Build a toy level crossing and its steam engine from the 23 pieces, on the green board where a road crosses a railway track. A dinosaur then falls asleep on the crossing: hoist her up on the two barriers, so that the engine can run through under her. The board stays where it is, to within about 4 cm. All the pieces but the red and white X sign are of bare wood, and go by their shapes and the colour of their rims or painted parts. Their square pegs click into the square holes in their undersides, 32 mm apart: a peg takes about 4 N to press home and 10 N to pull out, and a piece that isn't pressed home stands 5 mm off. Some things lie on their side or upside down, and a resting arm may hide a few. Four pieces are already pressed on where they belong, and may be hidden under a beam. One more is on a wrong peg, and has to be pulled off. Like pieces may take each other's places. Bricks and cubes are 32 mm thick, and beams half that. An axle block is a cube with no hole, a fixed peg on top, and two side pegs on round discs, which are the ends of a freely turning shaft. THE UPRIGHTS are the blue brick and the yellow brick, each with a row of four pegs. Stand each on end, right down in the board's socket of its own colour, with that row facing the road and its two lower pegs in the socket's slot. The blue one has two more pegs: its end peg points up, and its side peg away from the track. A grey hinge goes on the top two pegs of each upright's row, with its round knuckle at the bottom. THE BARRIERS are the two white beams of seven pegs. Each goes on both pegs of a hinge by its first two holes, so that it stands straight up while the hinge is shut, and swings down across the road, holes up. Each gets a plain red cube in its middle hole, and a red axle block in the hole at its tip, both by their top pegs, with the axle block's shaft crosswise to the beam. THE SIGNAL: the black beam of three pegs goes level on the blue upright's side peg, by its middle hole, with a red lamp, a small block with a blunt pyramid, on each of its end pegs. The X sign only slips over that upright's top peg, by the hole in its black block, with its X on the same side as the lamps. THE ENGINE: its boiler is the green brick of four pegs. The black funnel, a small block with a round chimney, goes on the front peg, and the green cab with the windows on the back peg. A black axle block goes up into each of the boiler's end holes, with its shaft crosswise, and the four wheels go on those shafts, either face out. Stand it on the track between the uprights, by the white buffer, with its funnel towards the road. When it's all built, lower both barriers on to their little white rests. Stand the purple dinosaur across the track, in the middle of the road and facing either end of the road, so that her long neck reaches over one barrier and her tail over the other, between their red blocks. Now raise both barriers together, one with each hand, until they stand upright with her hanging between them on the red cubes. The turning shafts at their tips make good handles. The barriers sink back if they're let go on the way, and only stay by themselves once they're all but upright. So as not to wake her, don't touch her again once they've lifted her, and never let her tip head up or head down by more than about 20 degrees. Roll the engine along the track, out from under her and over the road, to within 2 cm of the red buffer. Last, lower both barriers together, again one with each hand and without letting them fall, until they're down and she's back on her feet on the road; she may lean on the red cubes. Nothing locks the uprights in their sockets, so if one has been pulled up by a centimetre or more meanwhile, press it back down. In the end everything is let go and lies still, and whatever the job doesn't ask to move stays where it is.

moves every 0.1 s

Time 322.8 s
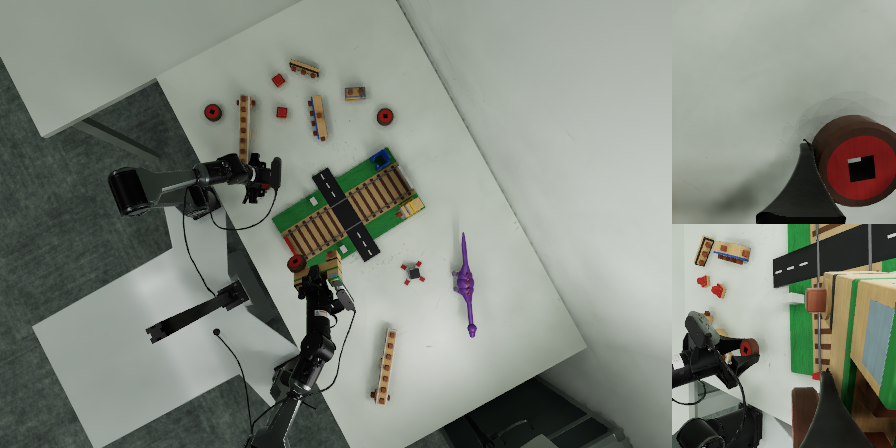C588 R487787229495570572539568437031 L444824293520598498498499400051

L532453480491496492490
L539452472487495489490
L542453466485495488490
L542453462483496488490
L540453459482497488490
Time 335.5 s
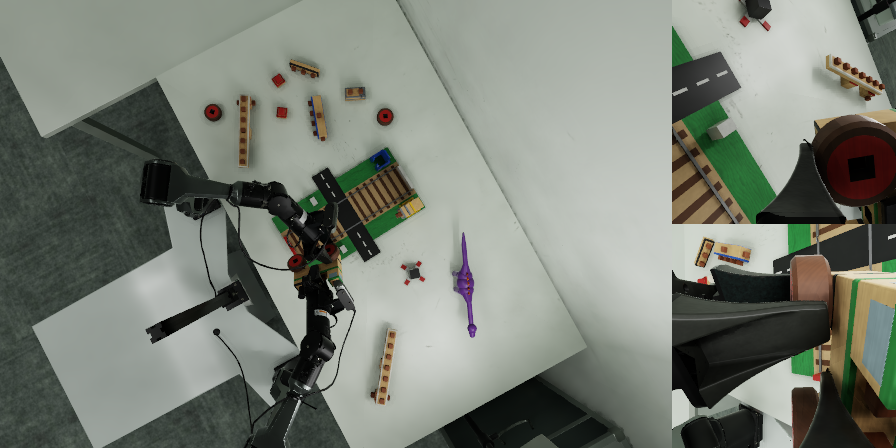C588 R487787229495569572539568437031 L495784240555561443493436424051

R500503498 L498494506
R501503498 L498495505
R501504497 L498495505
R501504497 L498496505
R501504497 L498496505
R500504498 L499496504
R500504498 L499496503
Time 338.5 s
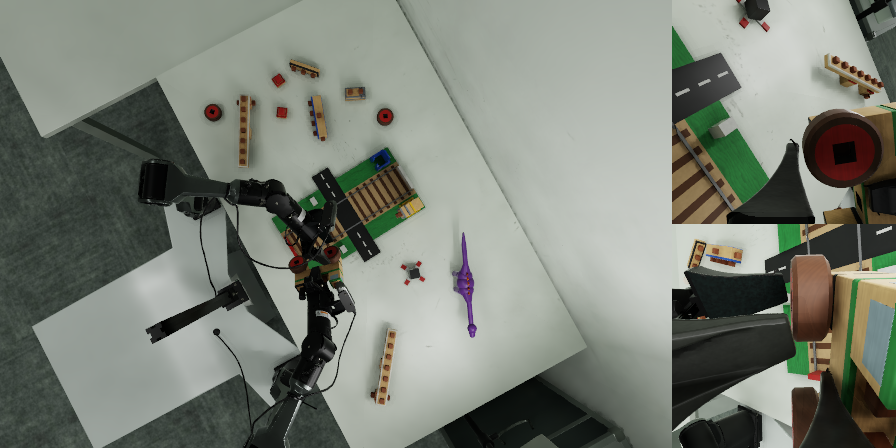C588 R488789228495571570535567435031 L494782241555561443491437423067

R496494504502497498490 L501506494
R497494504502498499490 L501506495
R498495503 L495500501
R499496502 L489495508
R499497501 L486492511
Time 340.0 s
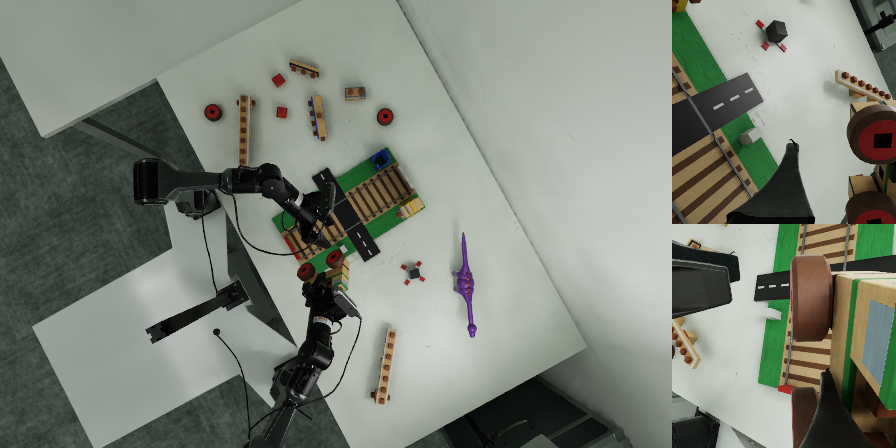C588 R493784224508572568558553438031 L495776254559563449493441420067

R497508488494493489490 L524510536509495500509
R497509489494493489490 L524512537509495500509
R498508489495493489490 L524513537509495500500
R498508489495494490490 L524513538509495499500
R498507490496493490490 L524514539509494499500
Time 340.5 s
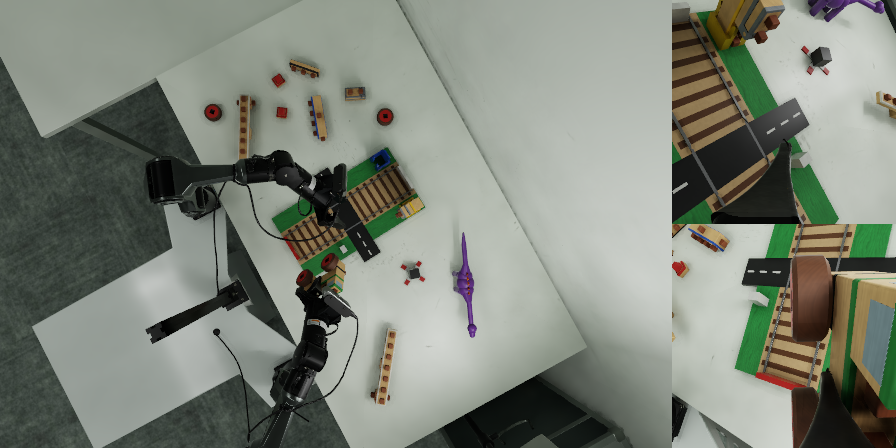C588 R491786221510575565570541442031 L504780268562568460499450413075

R498506491496493490490 L524514540509494499500
R498506492496493490490 L523514540509495499500
R499506493496493490490 L522515541509495499500
R499506493496494490490 L521515541509495499500
R500505493497494490490 L520516541509495499500
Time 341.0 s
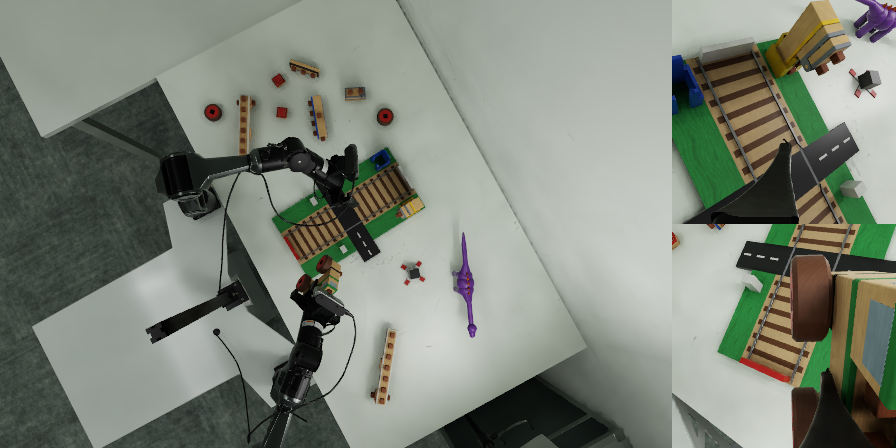C588 R489787220512577563580530448031 L512786283565571472505459409075

R500505493497494491490 L519516542510495500500
R500505494498494491490 L518516541510495500500
R500504495498494491490 L517517542509495500500
R500504495498493490490 L517518543509495500500
R501503495498494490490 L516518542509496500500
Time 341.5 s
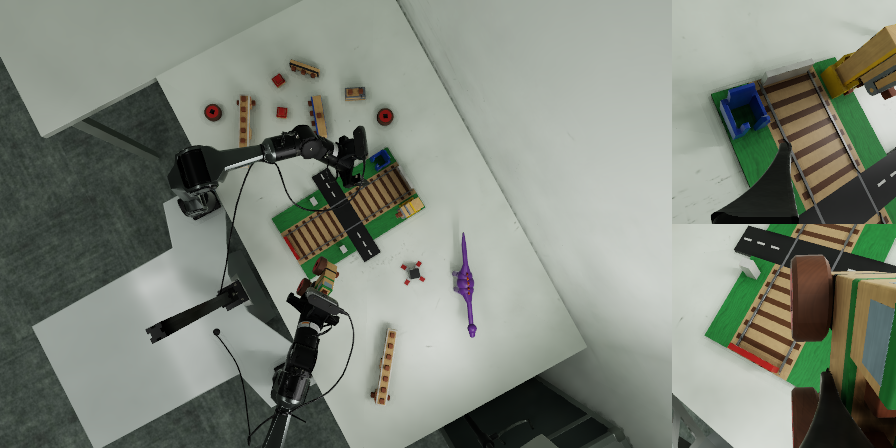C588 R488789218514578561587520454031 L518792299566573484511470405075

R501503496498493490490 L514519543509496500500
R501503496498493490490 L513519543509496500500
R501503496498493490490 L512519542509496500500
R501504496498493489490 L512519543509496501500
R501504496497492488490 L511520543509496501500
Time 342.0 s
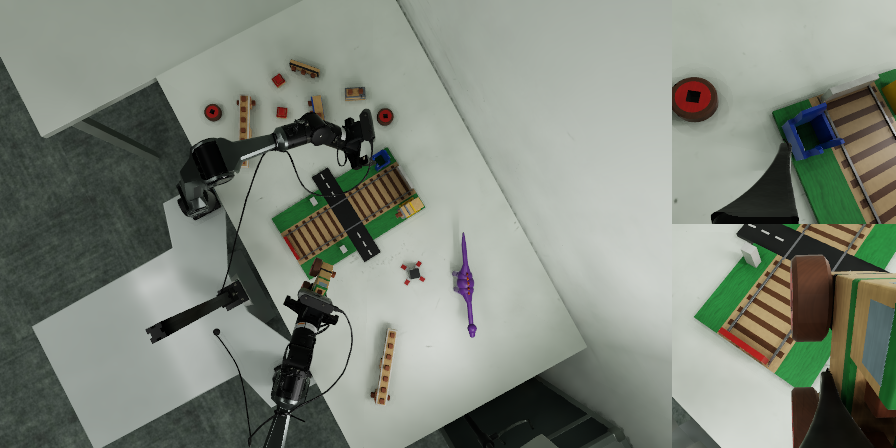C588 R487790217517578560593508463031 L523800315566575495516480403075

R501503496498492488490 L510520542509496501500
R501503497498491488490 L509522542509497501500
R502503497498491487490 L508523542509497501500
R502503497498490487490 L508522542509497501500
R502502498498490486490 L507524541509497501500
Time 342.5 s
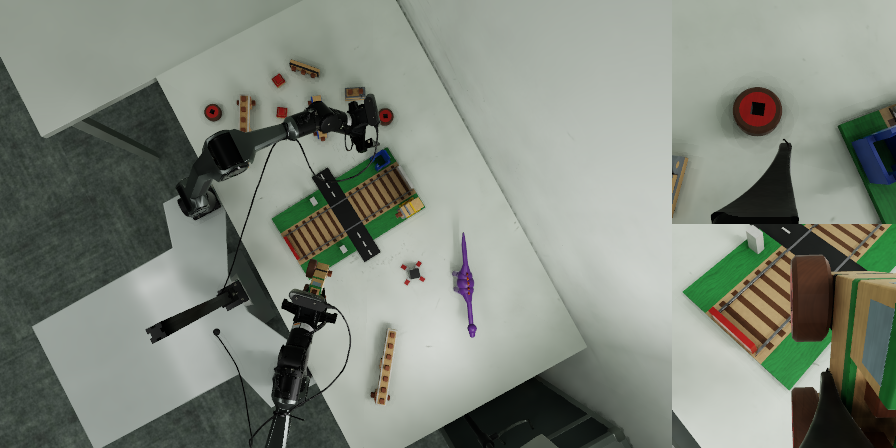C588 R486791217520577560597494475031 L526809330564577506521490403075

R501502498498489485490 L507525541508497501500
R501502499498489485490 L507524538508497501500
R502501499498488484490 L508525532507498501500
R502501500497486482490 L510525526506499500500
R502500501497485480490 L508517516504499500500
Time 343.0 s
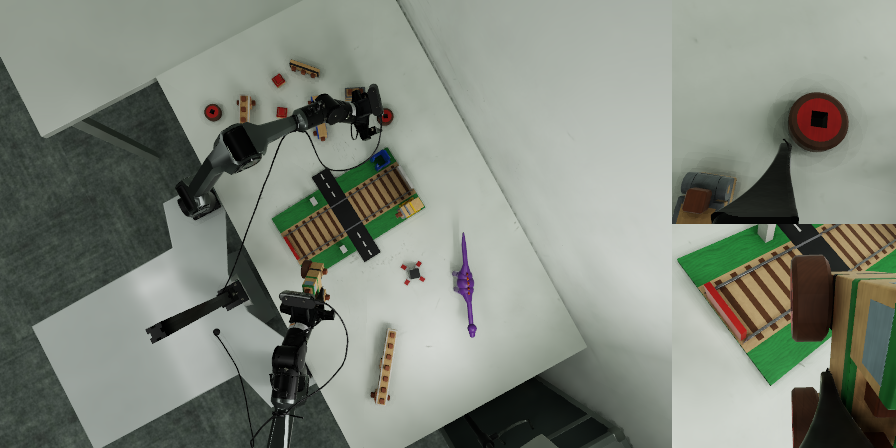C588 R485792217525575561596474493031 L529819342562577513523498403075

R502500502497484479490 L504509510
R503500503498484479490 L502502506
R503499504498484479490 L502499505
R502499504498485479490 L502499504
R502498505498485479490 L501500504
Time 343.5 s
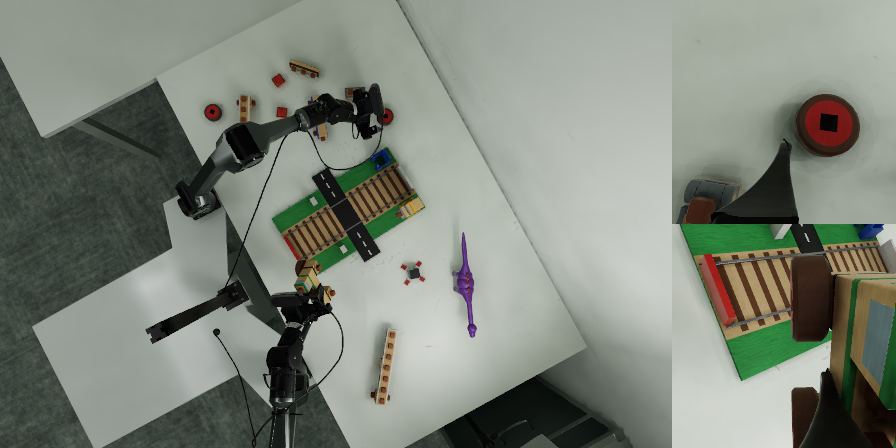C588 R485791218530570565585450514031 L529820344562577515523500403075

R502498506497485478490 L501501503
R502498506497485478490 L500501502
R502498507497485478490
R502499507497485478490
R502498508497485478490
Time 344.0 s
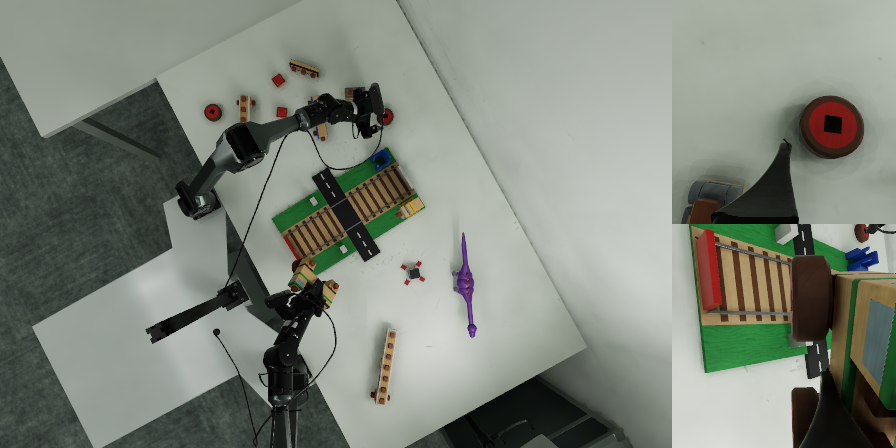C588 R484789221534563570564430531031 L529820344562577515523500403075

R502498508497485478490
R502497508497485478490
R501498507497486478490
R501500504497490484490
R502500504497491484490
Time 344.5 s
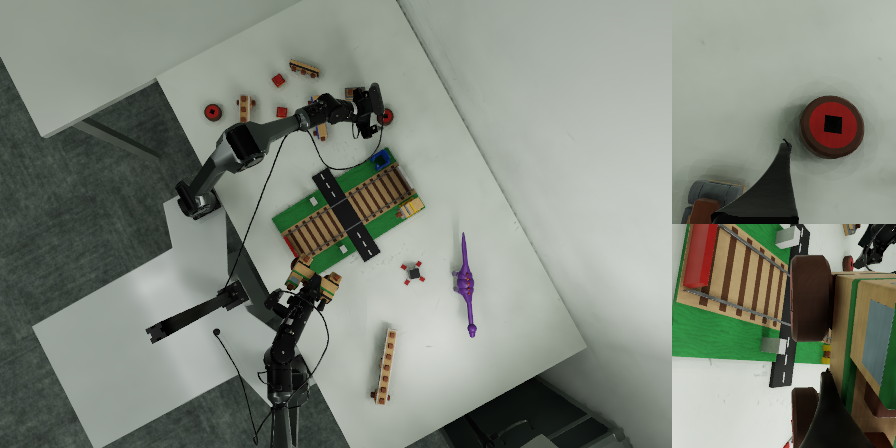C588 R484788225535556575538418543031 L529820344562577515523500403075

R503499504497490482490
R504500500497491482490
R504501496498492483490
R504503495499496489490
R504501496500499493490
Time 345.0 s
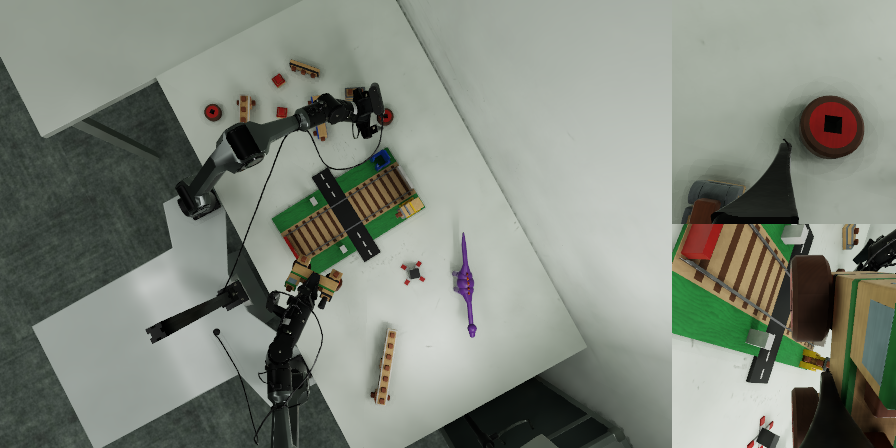C588 R484788225536551578517414549031 L529820344562577515523500403075

R505499497500501497490
R505499497
R505499497
R505498497
R505499497
